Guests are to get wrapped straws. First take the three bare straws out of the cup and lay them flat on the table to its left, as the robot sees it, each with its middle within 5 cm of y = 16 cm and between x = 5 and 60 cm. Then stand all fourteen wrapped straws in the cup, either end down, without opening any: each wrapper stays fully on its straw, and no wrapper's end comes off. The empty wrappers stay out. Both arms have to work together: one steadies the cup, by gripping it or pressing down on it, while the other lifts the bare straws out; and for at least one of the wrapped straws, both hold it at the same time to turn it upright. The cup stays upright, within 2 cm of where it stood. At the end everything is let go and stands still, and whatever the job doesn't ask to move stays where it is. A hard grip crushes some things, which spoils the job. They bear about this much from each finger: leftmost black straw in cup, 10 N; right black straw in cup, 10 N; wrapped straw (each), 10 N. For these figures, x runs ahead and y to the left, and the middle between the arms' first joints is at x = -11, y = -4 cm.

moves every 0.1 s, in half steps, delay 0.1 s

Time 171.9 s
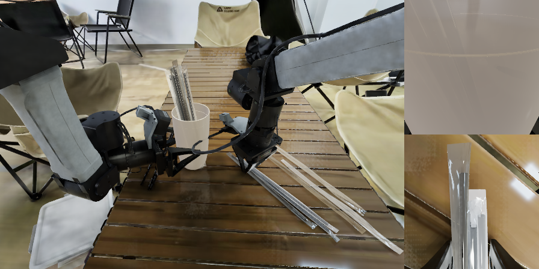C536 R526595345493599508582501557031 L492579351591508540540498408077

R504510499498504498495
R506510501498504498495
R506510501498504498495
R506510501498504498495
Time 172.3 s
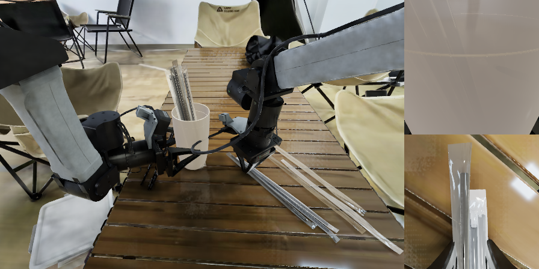C536 R526595345492599508583502556024 L492579351591508540540498408077

R506510501498504498495
R506510501498504498495
R506510501498504498495
R506510499500502498495
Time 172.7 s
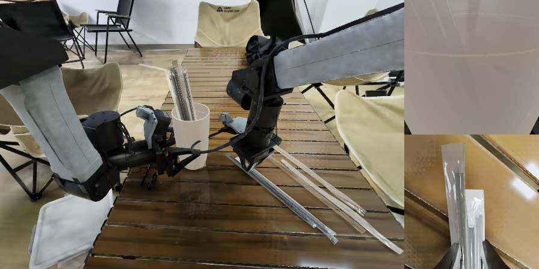C536 R526595345492599508583502556018 L492579351591508540540498408077

R504508499500502498495
R503510497500502498495
R504504499500502500509
R504498501
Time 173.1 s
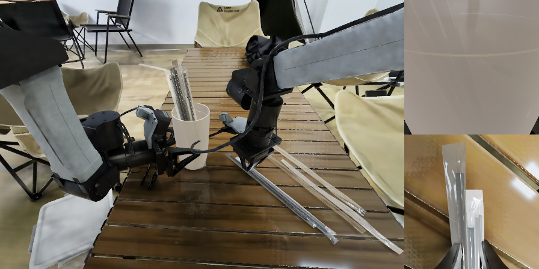C536 R526595345492599508583502555017 L492579351591508540540498408077

R504498501
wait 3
R500486502504500501500
R499474504507500503500
R496440509514500507500
R493406516523500509500
R492362518530500514500
R489328523539500518500
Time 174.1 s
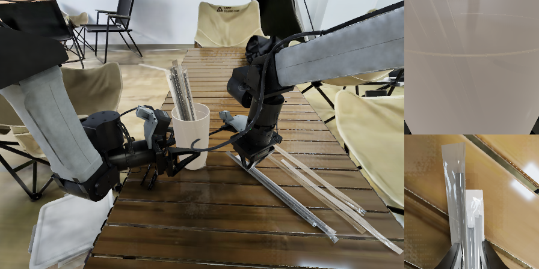C536 R526592346492599510583501555017 L492579351591508540540498408077

R491360516530500516500
R482360512529498518500
R472360510527498519500
R456338512529496522500
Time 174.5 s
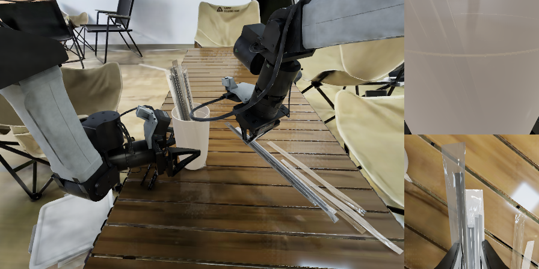C536 R524574348486596524584499555018 L492579351591508540540498408077

R461356511527496521500
R452344506528494525500
R449344499528494526500
R439328503531494530500
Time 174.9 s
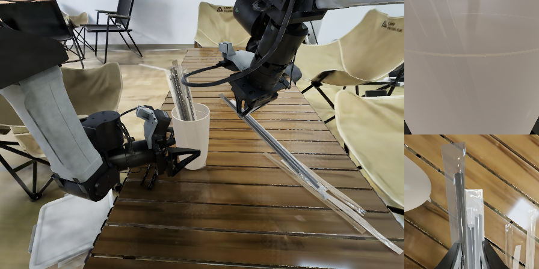C536 R520557352479592534584498555018 L492579351591508540540498408077

R450362497526494527500
R454362494531494530500
R457368493536494531500
R453354500545494537500
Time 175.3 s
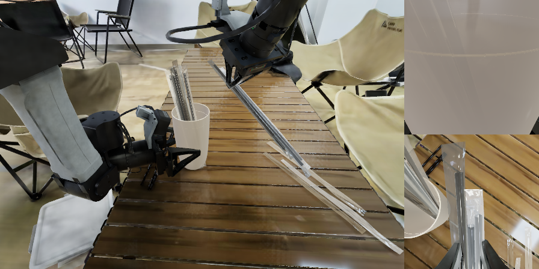C536 R513541354470585544583500556018 L492579351591508540540498408077

R448342505555494543500
R448342507559494544500
R449342511561494546500
R450340513564494547500
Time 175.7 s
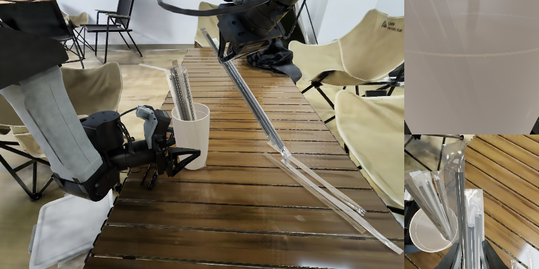C536 R509528354460571558583501556018 L492579351591508540540498408077

R452336513566494547500
R463358508554496539500
R464350506556496539500
R466344502558496540500
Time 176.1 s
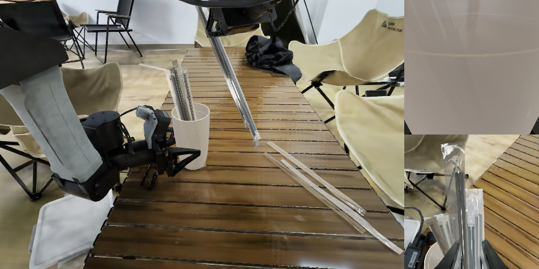C536 R503517356450552570582501557018 L492579351591508540540498408077

R465336498563496543500
R474354493551496536500
R478344493556498539500
R480334492558498540500
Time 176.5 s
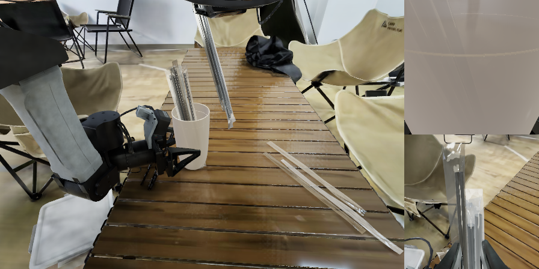C536 R498507359444533576581501559018 L492579351591508540540498408077

R485354487551498534500
R484346485553498537500
R484356485551498536500
R484358485551500536500
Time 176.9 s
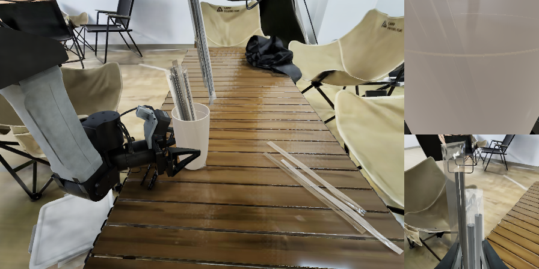C536 R494495360441512580581500559018 L492579351591508540540498408077

R476414485532498524500
R472466486517496511500
R470500486505494503500
R481496488505496503500
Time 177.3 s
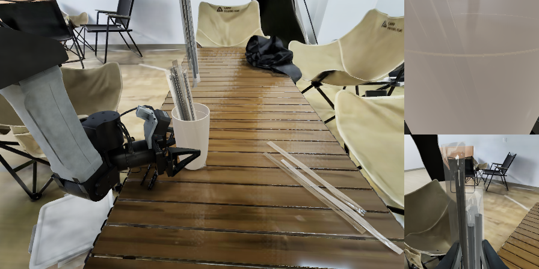C536 R490490359440501580580500560018 L492579351591508540540498408077

R483500487502496502500
R485504487502496500500
R483512487500496498500
R483514489498496498500
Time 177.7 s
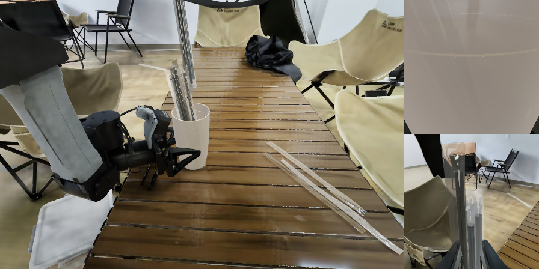C536 R488492359439502579579500561018 L492579351591508540540498408077

R483514489
R485508489500496500500
R487504489500496500500
R487502489
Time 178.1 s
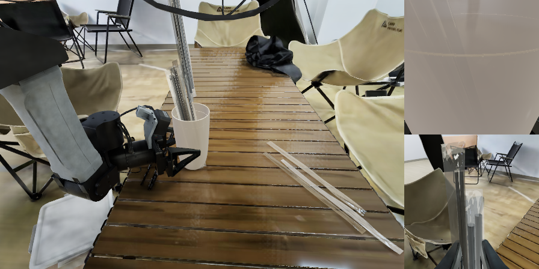C536 R487496359438507578579500562018 L492579351591508540540498408077

R487500489502496500500
R489496488
R492492490
R493486489505498503500
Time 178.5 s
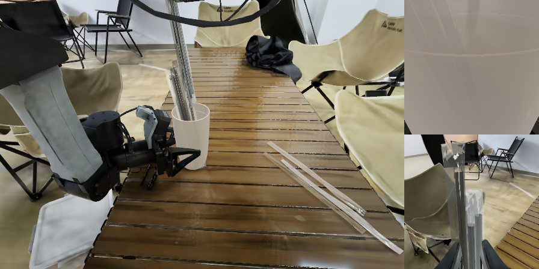C536 R486499359438510578578500562018 L492579351591508540540498408077

R493484489505498503500
R493482489505498505500
R493482489507498505500
R496480491507498505500
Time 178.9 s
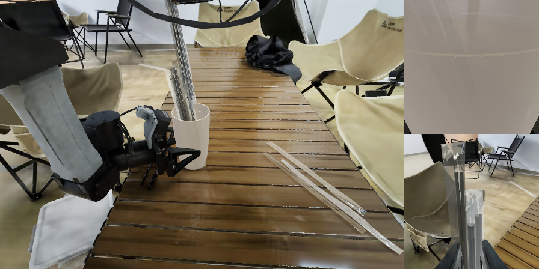C536 R486500359438511578578500562018 L492579351591508540540498408077

R496480491507498505500
R496480491507498505500
R496480491507498505500
R496480491507498505500
R496480491507498505500
R496476491507498505500
R501474494507498505500
R503476495505500505500
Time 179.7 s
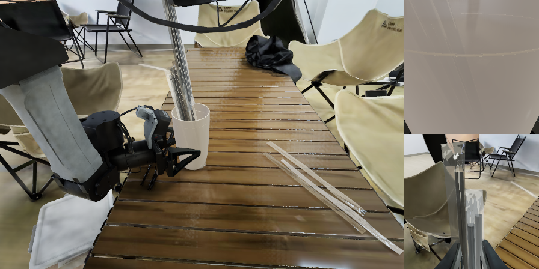C536 R485500358438510577578500563018 L492579351591508540540498408077

R503478495505500503500
R503480495
R503482495
R503480495
R503482495
R503482497
R505482497
R503482497
R503482495
R505482497
R505482497
R505494495 L500498500498500500509
R507508492
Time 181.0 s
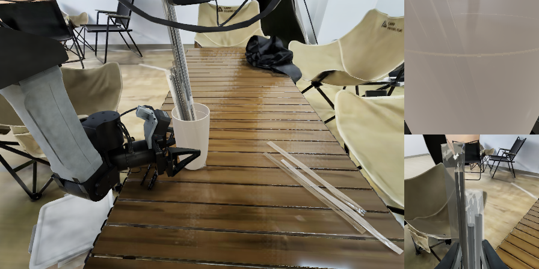C536 R484500358437509577578500563018 L492579351591509540540498408077

R510536490
R515546486505500503500
R515524484510500506500
R517508484512500510500 L500496500
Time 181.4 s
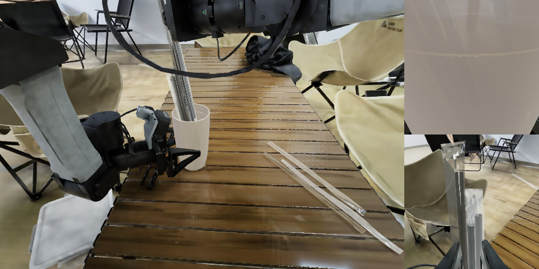C536 R485515358438516577578500563018 L492579351591509540540497408077

R517498484517500513500 L500496500
R517498484517500513500 L500496500
R516510488515500513500 L500496500
R514516491515500511500 L500496500
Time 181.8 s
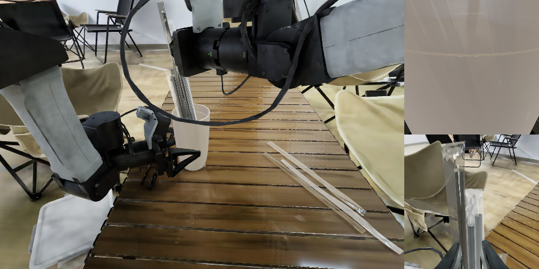C536 R486526356438515577578500563018 L492579351591509540540497408077

R513502493515500511500 L500496500
R510508498512500510500 L500496500
R507516503512500510500 L500496500
R505532505510500508500 L500496500
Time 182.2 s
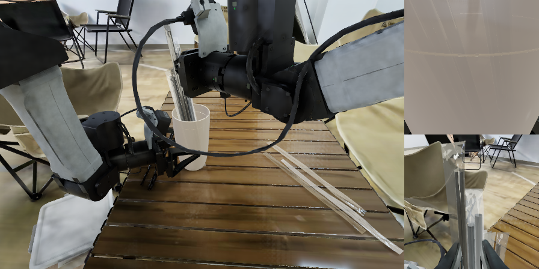C536 R488532354438511577578500563018 L492579351591509540540497408077

R502548508505500505500
R500550508
R500542508505500503500
R502526508505500505500
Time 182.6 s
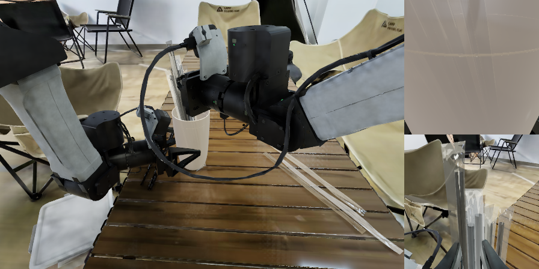C536 R488542354437510577578500563018 L492579351591509540540497408077

R502516508505500505500
R503502505505500503500
R503500505
R503500505502500502514
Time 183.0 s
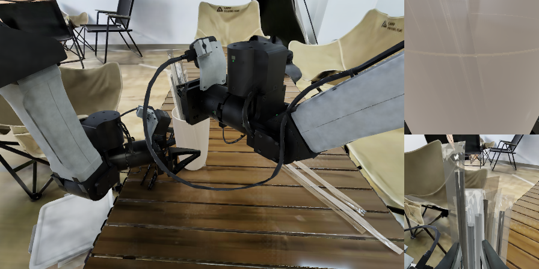C536 R487544354437508578578500563018 L492579351591509540540497408077

R503502505502500502511
R503502505502500502506
R505506503
R505508503
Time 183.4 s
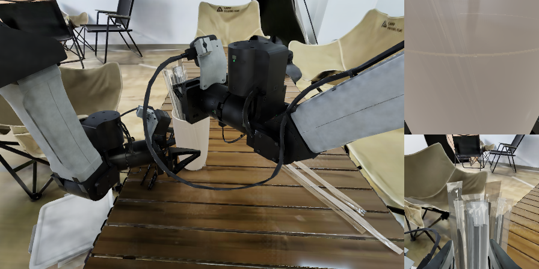C536 R487543354437506578578500563029 L492579351591509540540497408077

R505508505
R503504505
R503504505
R511498495 L500498500502500500521
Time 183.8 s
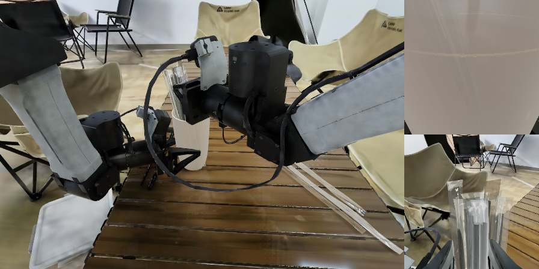C536 R488543354437506578578500563029 L492579351591509540540497408077

R519492485 L500498500500500500521
R535478466 L500500500500500500512
R546446451 L500504500
R546422449507500505500 L500508500
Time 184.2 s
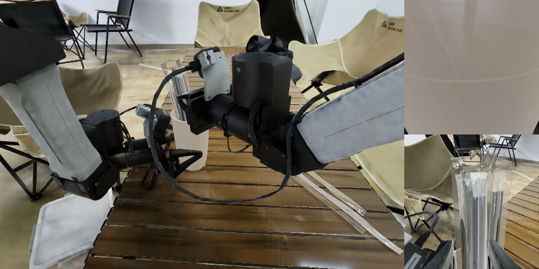C536 R490548351437511577578500563029 L492578351591508540540498408097

R550416448507500505500 L495506497
R553434445 L489502494
R555458445 L486500491
R565478453 L472490486
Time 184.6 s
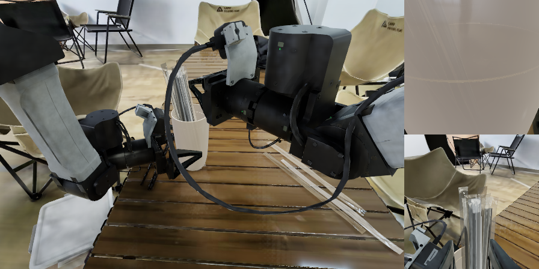C536 R498536342437506578578500563029 L492577350591508540540498408097

R575494461 L455484483
R575506471 L451484484
R561506480 L446484479
R539498483 L449490472493504504500
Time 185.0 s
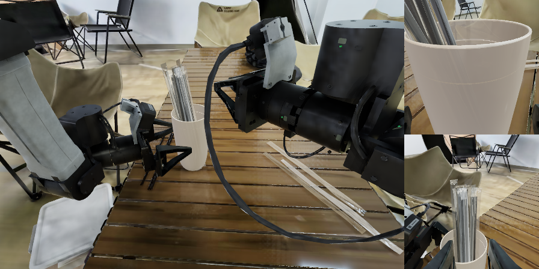C536 R509535335439507579579500561029 L485572348591506541541500409097

R528494486 L453496474493504504500
R518492490 L460498476493504504500
R511488495 L467504479491504504500
R505486497 L471510480491504504500
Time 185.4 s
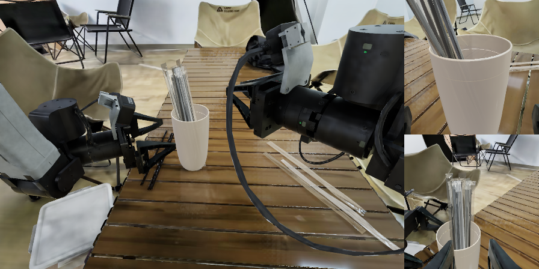C536 R513536334438508578579500562029 L478567345591506541541500409098

R505488497 L474510483491504504500
R508488498 L479514486490504502500
R508488498 L483516487490502502500
R508488498 L483516489490502502500
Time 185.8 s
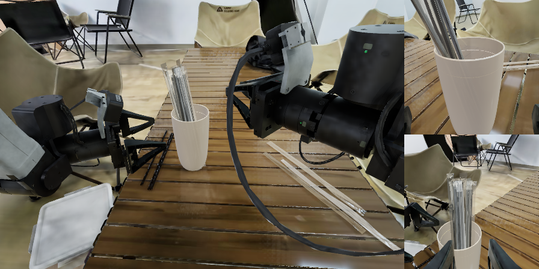C536 R512536334438508578578500562029 L474565343591506540540500408098

R508488498 L483514489490502502500
R508486498 L483510489493502504500
R506488499 L486512491493502504500
R503494497 L492516492492502502500
